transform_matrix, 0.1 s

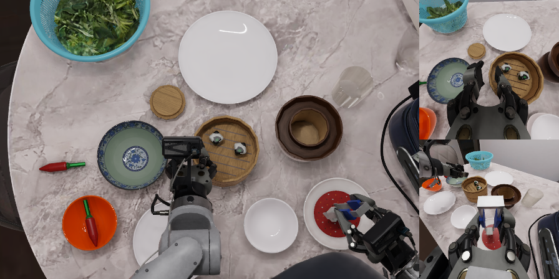R 192 -250 176, 94 21 -25, 22 -98 1, 35. L 438 -51 125, 78 -38 -50, -44 -90 0, 23. Camera 225 19 1153, 20 -10 -98, -46 -89 0
right matrix: 0.246 0.218 0.944 0.192 0.066 -0.976 0.208 -0.250 0.967 0.011 -0.255 0.176; gripper: 0.035
left matrix: 0.444 -0.439 0.781 0.438 -0.220 -0.898 -0.380 -0.051 0.868 -0.003 -0.496 0.125; gripper: 0.023

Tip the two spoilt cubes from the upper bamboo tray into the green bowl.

right matrix: 0.332 0.193 0.923 0.196 0.086 -0.981 0.174 -0.267 0.939 0.022 -0.342 0.148; gripper: 0.022
left matrix: 0.446 -0.438 0.780 0.437 -0.218 -0.899 -0.380 -0.051 0.868 -0.001 -0.497 0.125; gripper: 0.022
